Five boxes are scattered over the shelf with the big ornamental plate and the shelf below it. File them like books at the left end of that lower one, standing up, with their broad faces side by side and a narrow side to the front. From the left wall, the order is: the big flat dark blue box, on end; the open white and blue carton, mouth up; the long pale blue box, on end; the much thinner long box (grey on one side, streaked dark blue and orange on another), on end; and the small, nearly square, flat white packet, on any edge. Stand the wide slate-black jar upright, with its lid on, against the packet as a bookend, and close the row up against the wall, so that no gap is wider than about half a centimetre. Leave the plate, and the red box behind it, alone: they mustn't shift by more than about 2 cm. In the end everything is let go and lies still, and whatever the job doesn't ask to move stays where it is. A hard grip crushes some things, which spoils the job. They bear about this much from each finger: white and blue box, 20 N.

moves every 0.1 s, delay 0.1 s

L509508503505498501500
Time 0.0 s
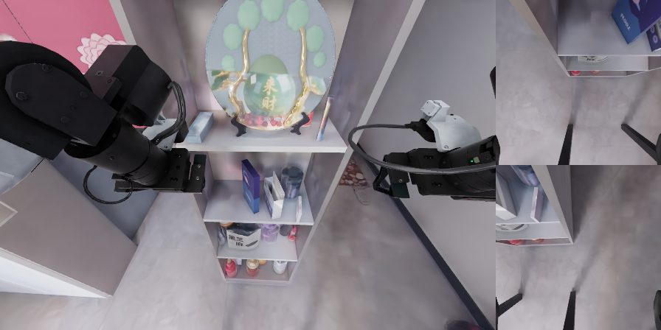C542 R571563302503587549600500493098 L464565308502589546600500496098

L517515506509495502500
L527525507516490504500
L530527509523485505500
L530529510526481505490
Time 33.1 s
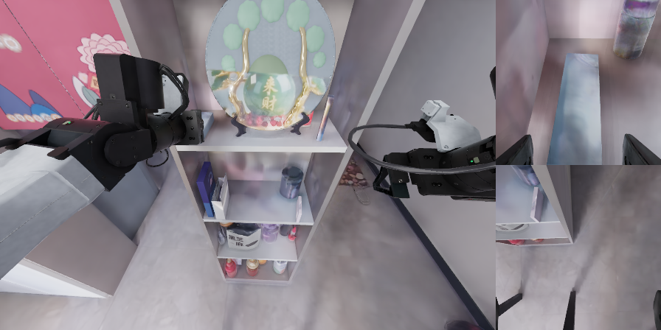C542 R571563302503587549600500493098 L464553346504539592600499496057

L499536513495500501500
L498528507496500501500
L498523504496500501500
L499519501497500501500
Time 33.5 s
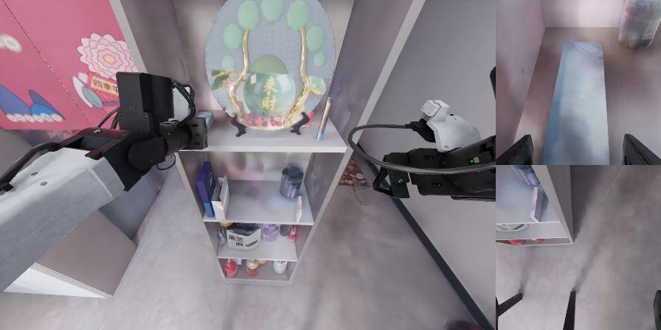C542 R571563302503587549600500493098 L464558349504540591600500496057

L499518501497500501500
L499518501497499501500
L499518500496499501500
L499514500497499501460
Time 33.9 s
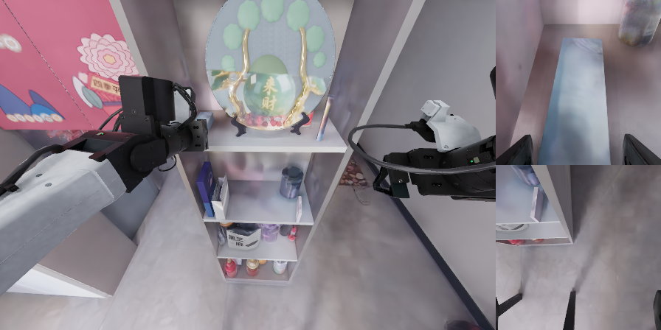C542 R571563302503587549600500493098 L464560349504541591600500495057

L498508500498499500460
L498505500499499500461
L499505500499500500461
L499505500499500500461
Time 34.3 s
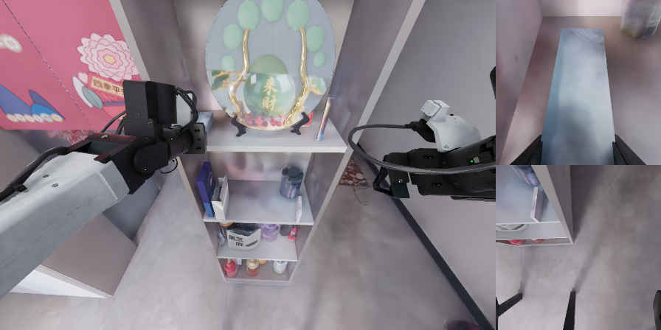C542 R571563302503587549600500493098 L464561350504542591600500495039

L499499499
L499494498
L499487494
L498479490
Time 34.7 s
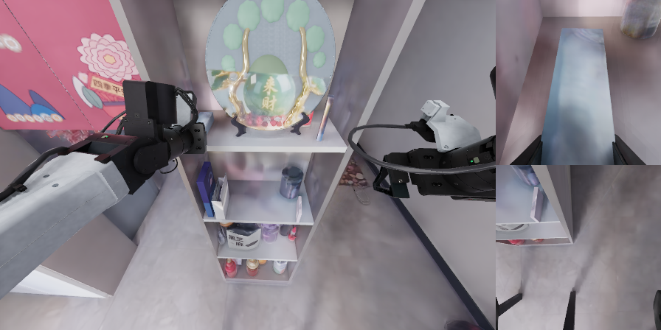C542 R571563302503587549600500493098 L464561349504543590600500495039

L499479492
L499480494
L500481496503500499490
L500481496503500499490
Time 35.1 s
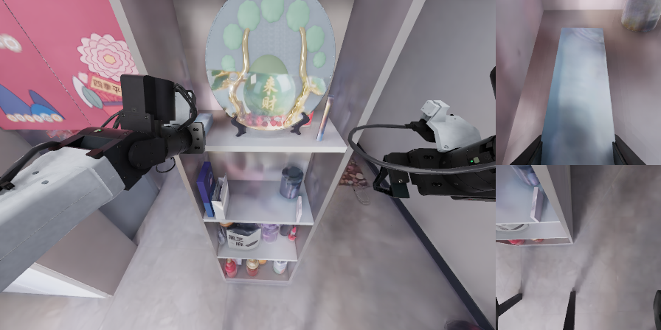C542 R571563302503587549600500493098 L464561348504545589600501495039

L500481496504500499490
L500481496504500499490
L500482497504500499490
L501483497504500499490
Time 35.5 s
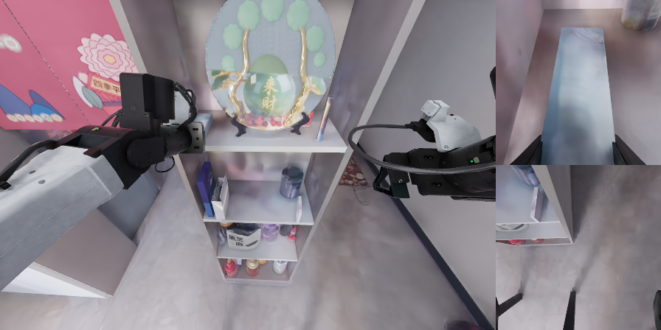C542 R571563302503587549600500493098 L464560347504546589600501495039

L501484498504500499490
L501487499504500499490
L501491499
L501496500
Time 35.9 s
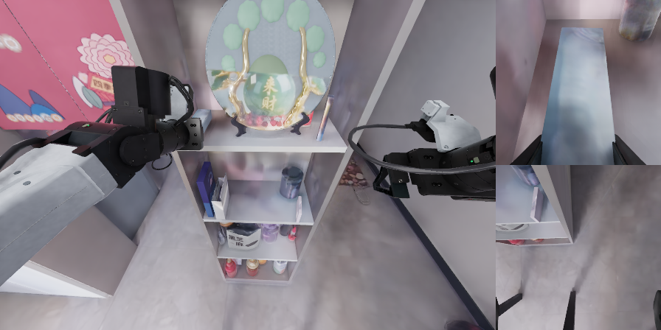C542 R571563302503587549600500493098 L464557347504543590600500495039

L501498501
L501499501
hold
hold
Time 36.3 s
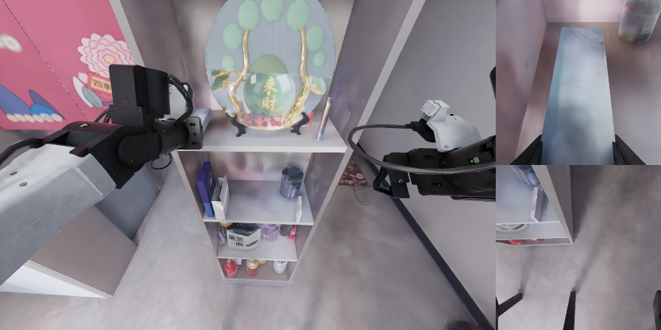C542 R571563302503587549600500493098 L464556347504543590600500495039

hold
hold
R493503501498502504500 L501500490501502502490
R486507503496504509500 L501499479502505504490
R472513505492508518496 L502499457505509507490
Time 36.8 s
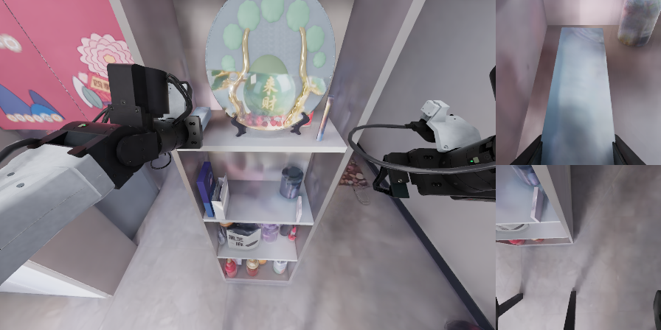C542 R570564302502588547600502492098 L463554345504540592600500495039

R460518508490512526500 L505503442505514511490
R453519510488515531494 L510509436505518514490
R450519509487517533500 L513512437505520516490
R448522508485518534495 L519527444503522518490
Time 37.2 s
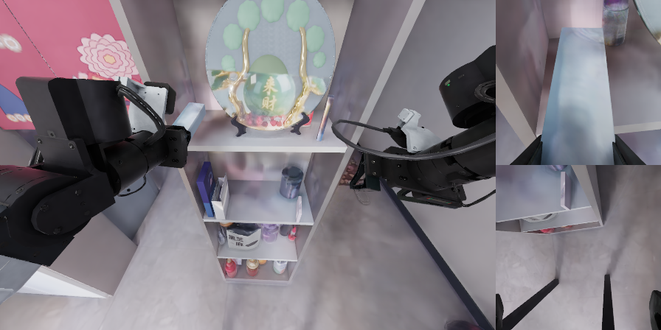C542 R558570305484591538595525480091 L463548324512528595598511484039

R447523508484518535500 L523537451502523519490
R447523509484518536500 L529551461501525521490
R446522508484518536500 L533560467502526522490
R446521506483517536494 L538567474503527523490
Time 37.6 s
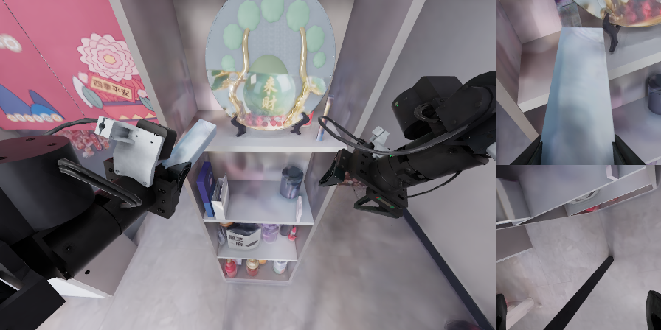C542 R543577309460586532577550461088 L469556308529524593589528465039

R446520504482516536494 L541571477503528523490
R453516502482514532495 L545572483504527524490
R458513499483512529500 L548571488505526525490
R469508498486509522500 L548567493505523524490
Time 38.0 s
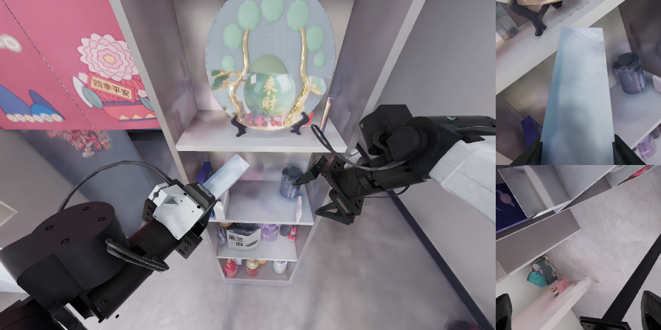C542 R529583312440574530553565445081 L483572302548522585570548448039

R477506496488507516500 L546565497505521524490
R486502496492504511500 L534558500503515521490
R491501496495502507500 L523551499501511518490
R493501496497500504500 L511537497499506512490
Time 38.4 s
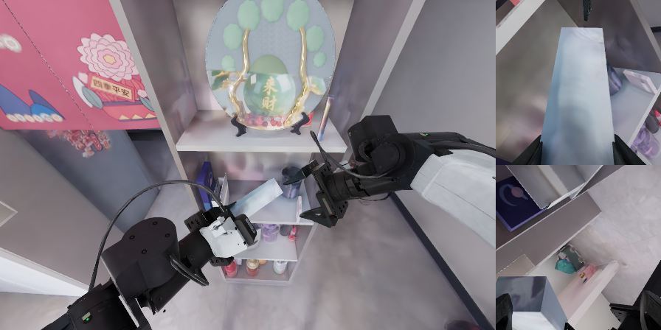C542 R525585312433569527541565436081 L495584302559525577551563441039

R495500496498500503500 L506527497498504509490
R495500496 L502525497497502507490
R495501496 L501524497497502506490
R496500497 L501524497496502505490
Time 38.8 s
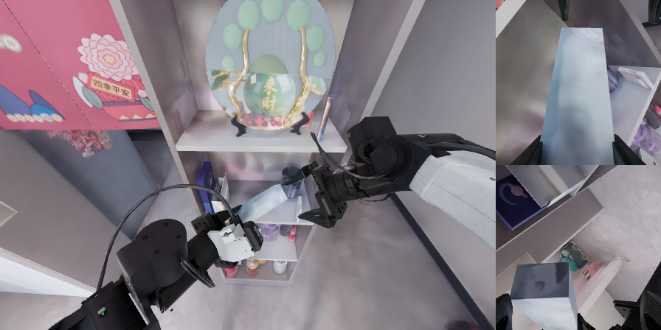C542 R524585311432568526540565435081 L496585302560525576547566441039

R498499498 L501524497496502505490
R499498499 L501519498496501504490
R499498499 L501511498498501503490
L501506498
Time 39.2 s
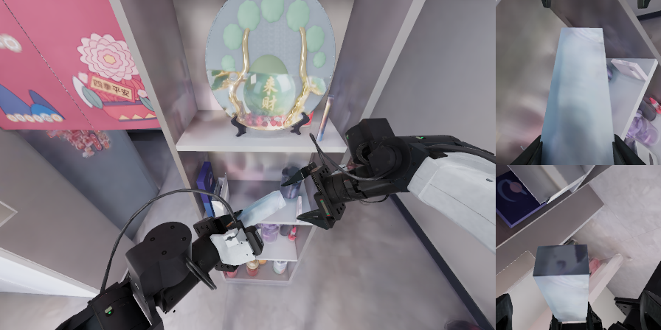C542 R524585311431568526539565435081 L497590301559529575545566439039

L500504499
L500503500
hold
hold
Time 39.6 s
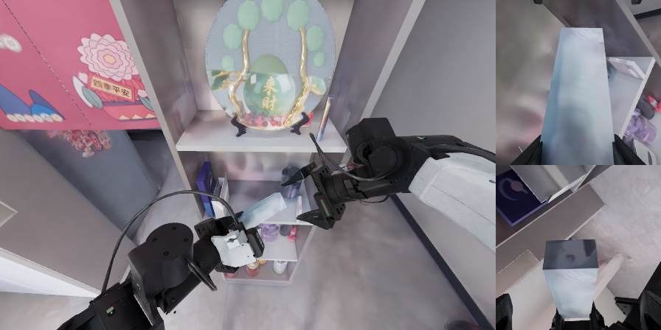C542 R523585311431568526539565435081 L497591301560530575544566439039

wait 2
R493506504501500499500
R487510506
R488512504
R492513504498502498491
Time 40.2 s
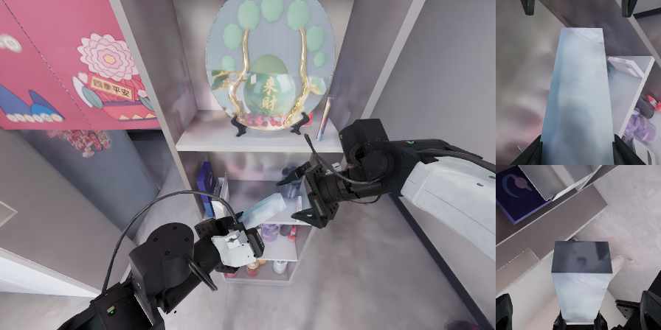C542 R519586312430566527540567438081 L497591301559530574544566439039

R494513505498503498491
R494513505498502498495
R497512504498502498500
R498512504498502497488
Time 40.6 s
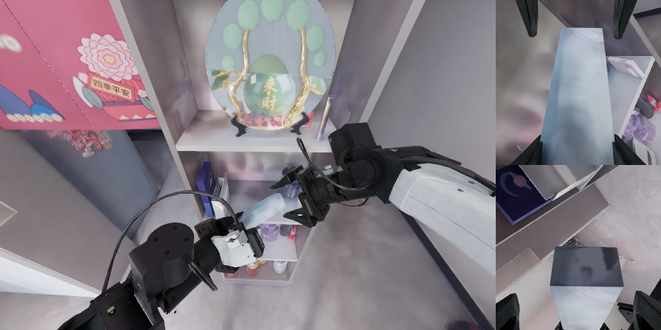C542 R516588313430566528540568439072 L497591301559530574544566439039

R498513504497502497488
R497513505497502497494
R497514506497502498500
R499514505497502498500
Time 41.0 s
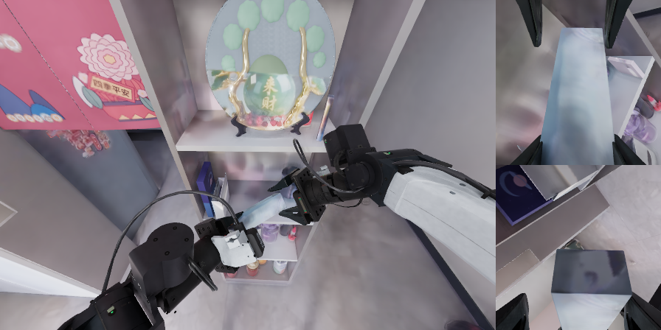C542 R514589314430566528540569439061 L497591301559530574544566439039

R501514503497502498500
R502512503497502497500
R502510503497502497500
R503509504498502497500
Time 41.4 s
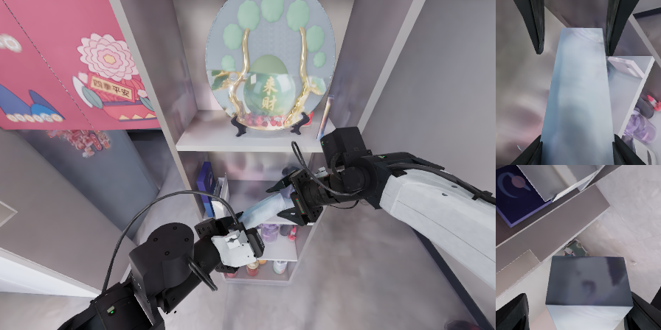C542 R514590314430566528539568438061 L497591301559530574544566439039

R503509504498501498463
R502507503498501498463
R502504503499501499482
R502501503500501499491 L502499498
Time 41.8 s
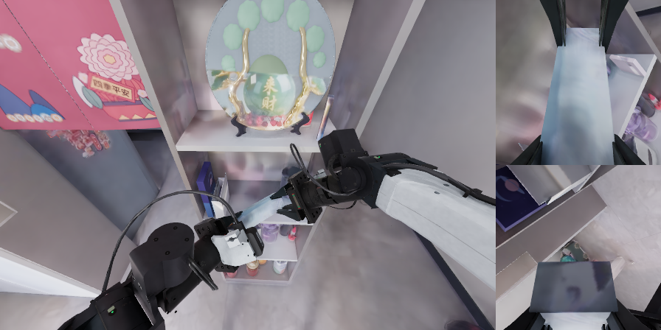C542 R514592314431567527540566437034 L496591302558531575544566439039

R502501503500501499491 L502499498
R502500502500501499491 L502499498
R501500502 L501498498
R501499502 L501498498
R502499502 L502498498
R502499502 L502498498
R501499502 L501498499
R501499502 L501498499
R501499502 L501498499
R501499502 L501498499
R501498502 L501498499
R501498502 L501498499
R500498502 L502498499
R500499502 L502499499
L501499499
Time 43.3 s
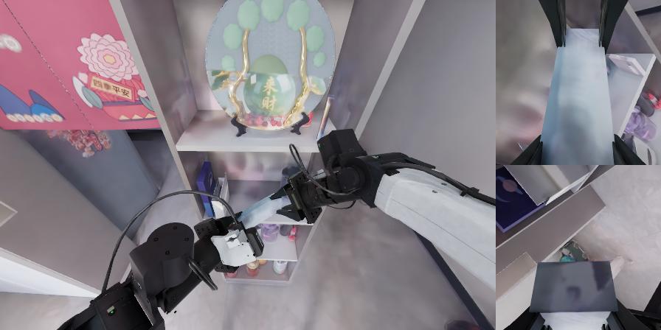C542 R514592314431568526540565436034 L496591301558531575544566439039

hold
hold
L502499499
L502499499
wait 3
L501500499500501499540
L501499499500501499540
L500500500500500500533
R496496494499498503490 L495504505500495501500
R495496494499497504490 L493504507500493502500
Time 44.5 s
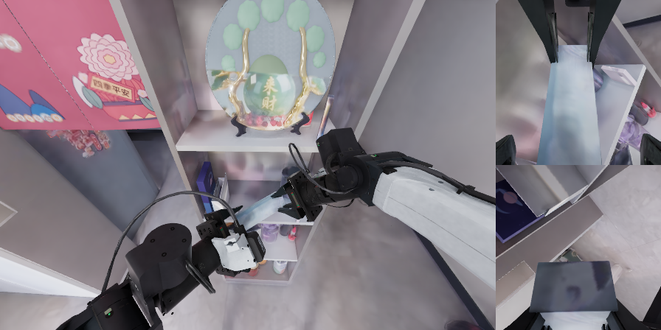C542 R515593316435570529541565436034 L499590299564529571541565436079

R496496494499497504490 L492505508499493502500
R496496494499497504490 L492505508499494502500
R497497495500498503490 L489502501499495501500
R498497497 L488499494499497501500
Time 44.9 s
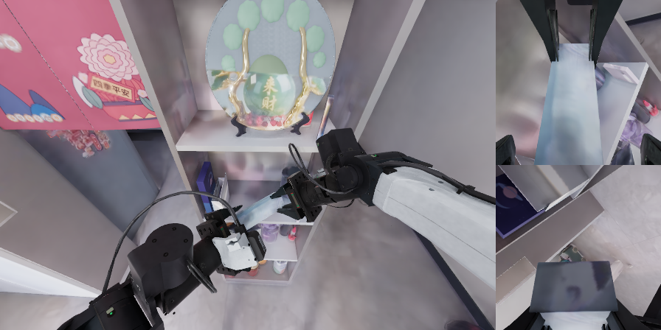C542 R514593315432569527540565436034 L498591300562530572542565437079

R499507503506497500490 L482493483499496499500
R498516508512494499490 L479488475500496498500
R497537514519489497490 L479483466496488493500
R497554515523485495490 L481481460492481490500
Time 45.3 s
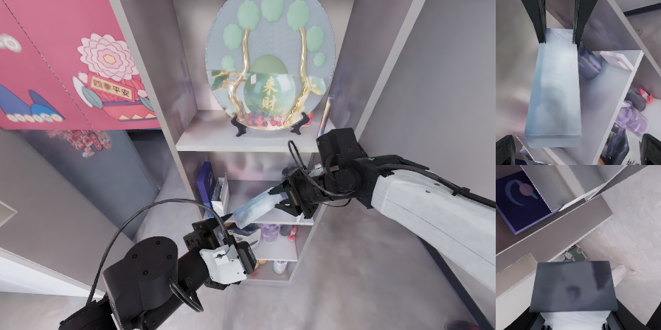C542 R513593320430562535542576450034 L492591290560535572541564435079

R496563516525483494490 L476474472489471485500
R495567513525482493490 L466463491489460479500
R492559508525480492490 L457460519488456475510
R490551503525479491490 L455459537488457471510
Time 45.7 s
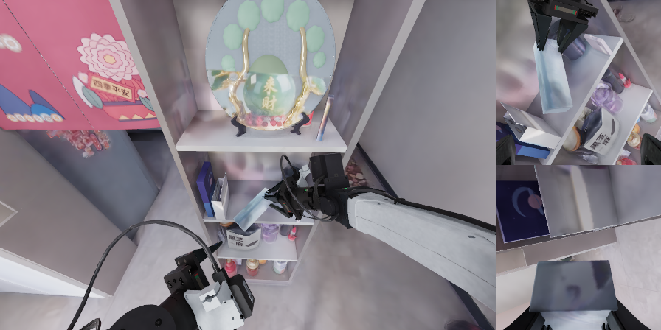C542 R510609329426552542551585487034 L487587280546542578559552438084

R486539499527478491490 L454463546488462472512
R483531495528477491490 L459471544486470474508
R479521489527475490490 L465481537485477477505
R474515484527474489490 L469486532485481477500
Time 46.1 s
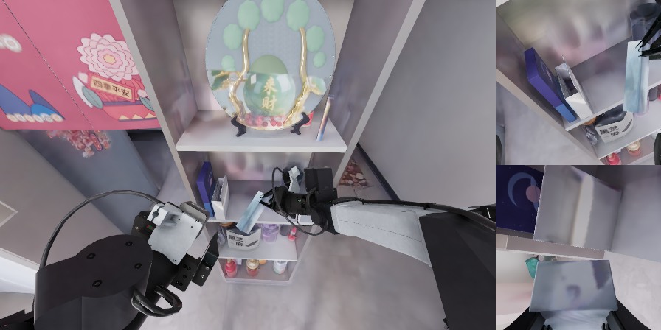C542 R507616332421544542557578525034 L468577297514544588592528471096

R470509487529473490490 L470490526486484478500
R470506493530473490490 L470492523488484479500
R470507504531473491490 L480492515492489483500
R470504514532472492490 L489491510495493486500
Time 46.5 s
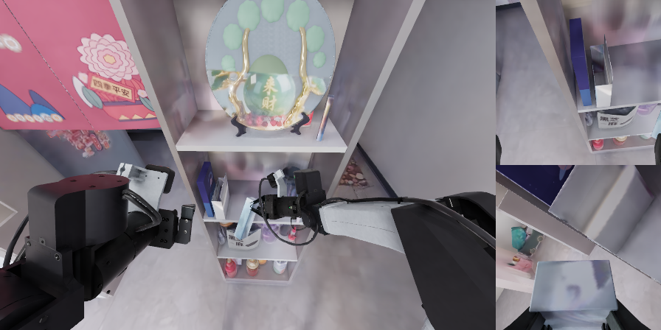C542 R499617331415541532552561560034 L455578306501557582599509492097

R470508523532472492490 L498491505498497490500
R470512527533471492490 L501489502501499493500
R469516535534471493490 L502490500502500495500
R469518540534470494490 L501490500502500496500
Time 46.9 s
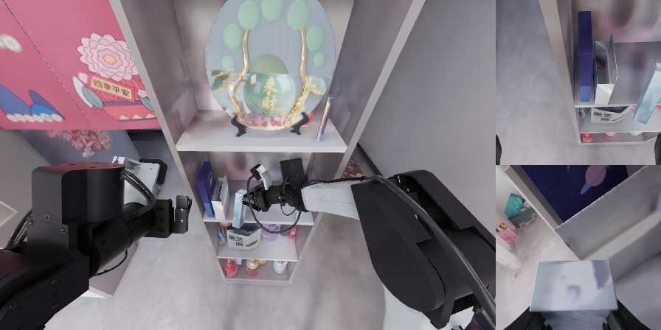C542 R490619342411541520536535587034 L454578307503559581600503494097

R471518537532473496490 L501490500502500497500
R474516532530475497490 L500490500502500497500
R479512520523481498490 L500492500
R483510513518485499490 L500495500
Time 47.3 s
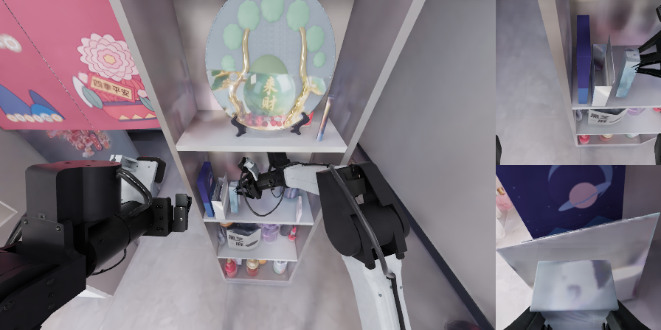C542 R484624355409541510515509599034 L454576307504558581600501495097

R488508503511490500490 L501497500
R491509499506494500490 L500498500
R492510495501496500490
R493510495
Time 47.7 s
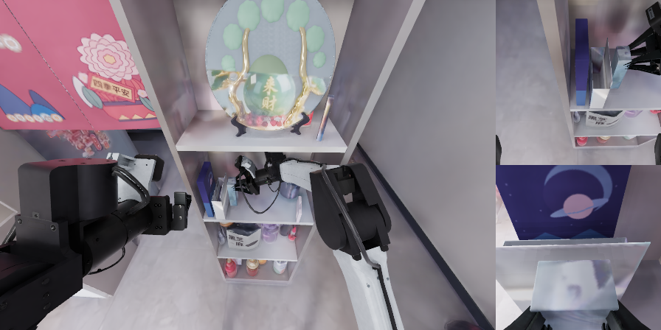C542 R483623357409541508508498600034 L454576307505558582600500494097

R493511495498498500490
R493511495498498500490
R494510496
R496506497
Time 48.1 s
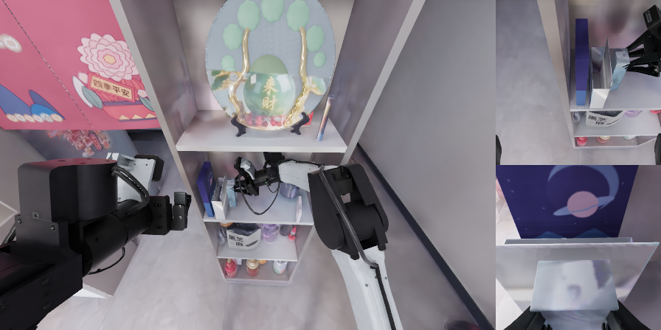C542 R481625356409541506506500600034 L454576307505558582600500494097

R499501499
R500498501
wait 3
R500502501
R499505501
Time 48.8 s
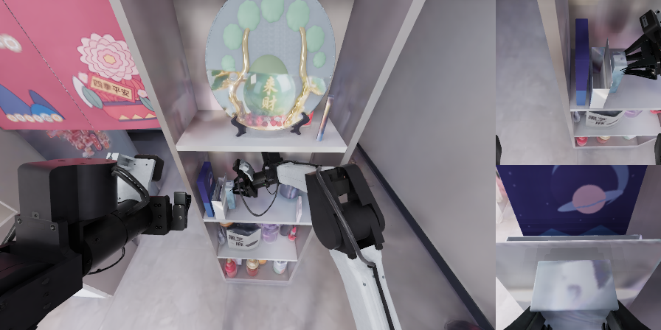C542 R481626356409541506506499600034 L454576307505558582600500494097

R498507501
R497510500
R496512499
R496510499
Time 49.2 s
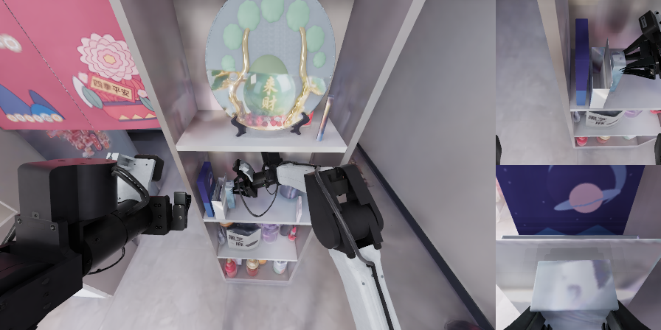C542 R480627357409540506506498600034 L454576307505558582600500494097

R495508499
R493507499497501499490
R494505500497501499490
R493504500
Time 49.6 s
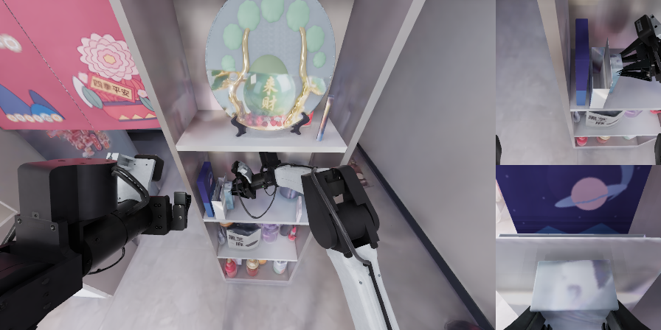C542 R479629356408540505505499600034 L454576307505558582600500494097

R493504501
R493504501
R492505501
R492505501
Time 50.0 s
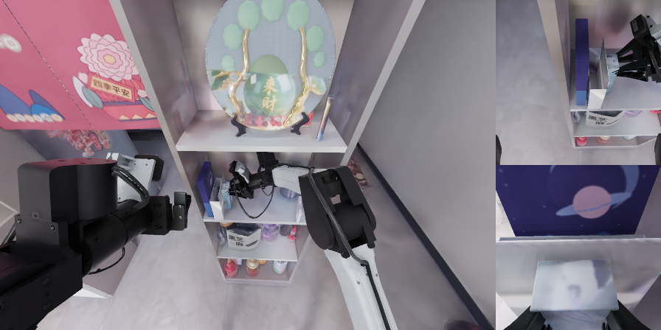C542 R476628356408539504504499600034 L454576307505558582600500494097

R493505502499502498490
R493505502499502498490
R491505502
R491505501
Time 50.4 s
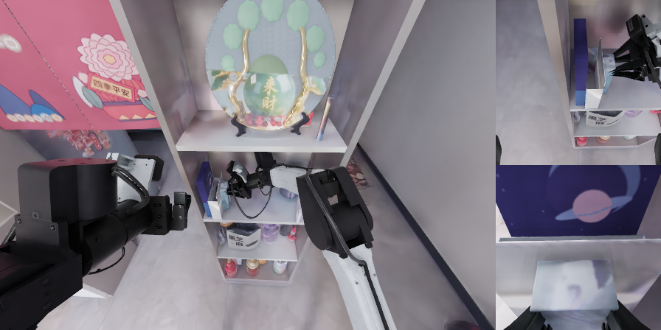C542 R474628357408540505505499600034 L454576307505558582600500494097

R490505501
R490505501498501498490
R491505501498501498490
R491506500498502498490
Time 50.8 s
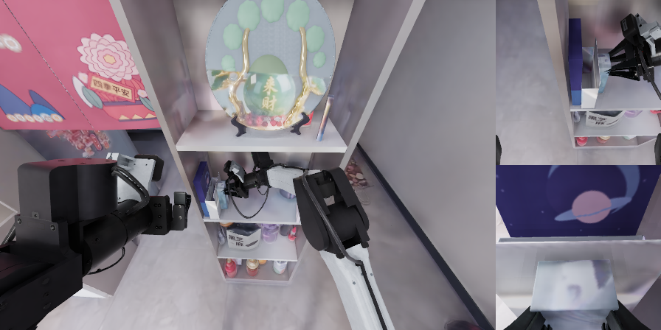C542 R472628357408540505504498600034 L454576307505558582600500494097

R491506500498502498490
R492506500498502498490
R493506499
R493505498
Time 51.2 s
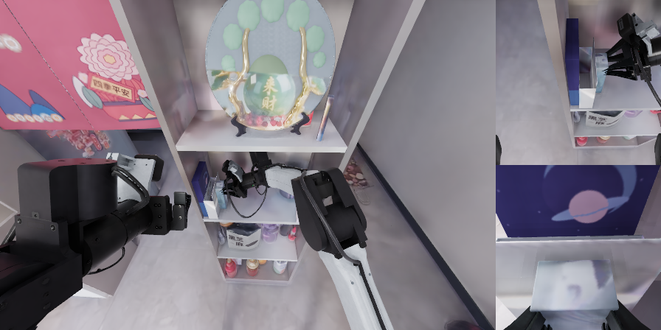C542 R471628357409540506506499600034 L454576307505558582600500494097

R493505498
R494505498
R496507498
R499509497
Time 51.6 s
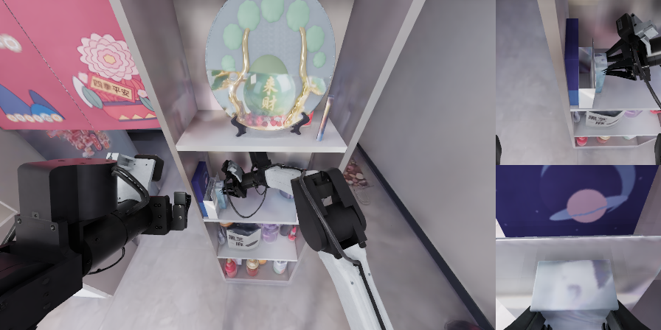C542 R471628358409541506506499600034 L454576307505558582600500494097

R500509497
R500509497
R500509497
R500508497499500499525
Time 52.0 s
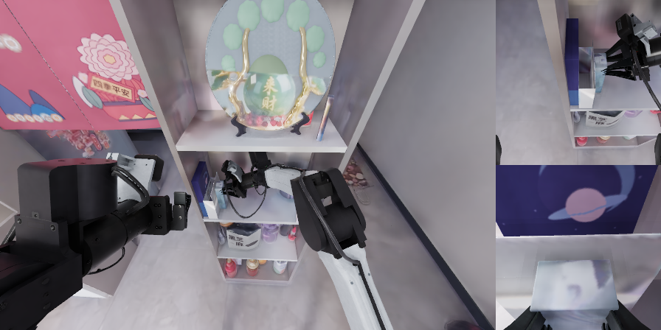C542 R471629358409541506507499600034 L454576307505558582600500494097

R500508497499500499525
R500508496498500499515
R504508498
R506507500
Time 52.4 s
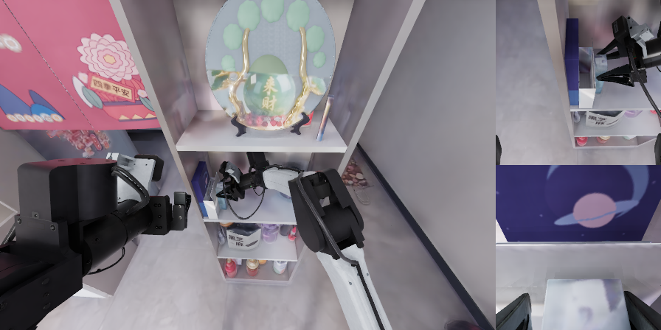C542 R469629357409541505505499600058 L454576307505558582600500494097

R506506500
R505506500
R504505499
R503503500
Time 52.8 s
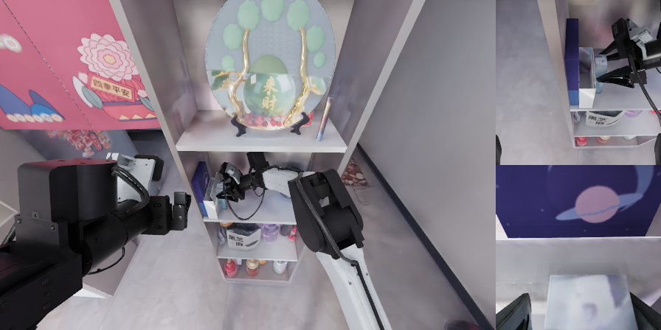C542 R469630356409541505505500600058 L454576307505558582600500494097

R502501501
R502500501
R502500501
R502500501
R502500501
hold
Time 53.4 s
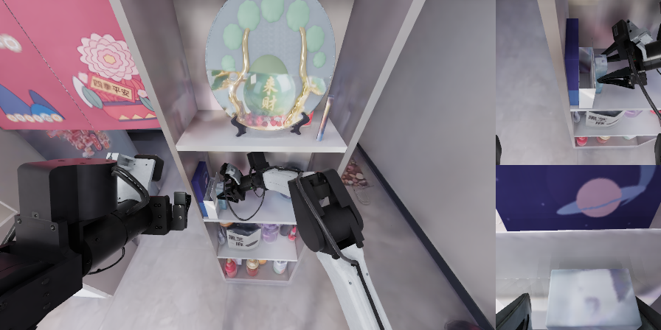C542 R470631356409541505505500600058 L454576307505558582600500494097

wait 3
R501499502
R502498503
R506497505
R509495508
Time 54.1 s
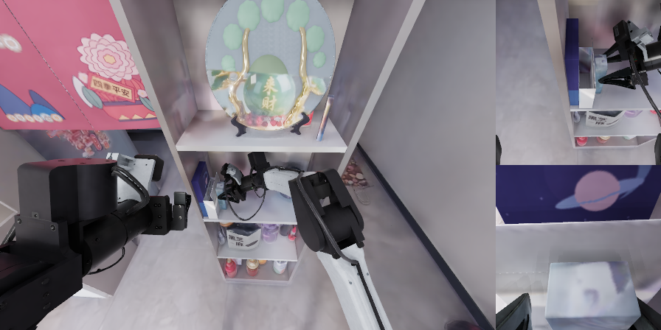C542 R471632356410542505506502600058 L454576307505558582600500494097

R514491508503499501500
R517488508504499502500
R522481507505498503500
R527478503505497503500
